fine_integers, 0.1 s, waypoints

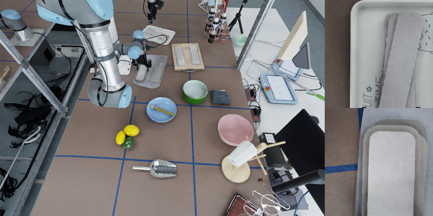R 224 -80 12, 0 -1 -100, 99 -13 0, 81. L 267 437 125, 0 0 -100, -34 -94 0, 68. Camera 431 -1119 1007, -3 56 -83, 100 5 0
22364,-7960,1215,23594,20674,-105,8101,26692,43701,12538,-30924,5440,40,6843

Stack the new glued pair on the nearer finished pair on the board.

22395,-7815,1271,23637,20663,0,7329,26747,43728,12461,-30970,5601,42,6834
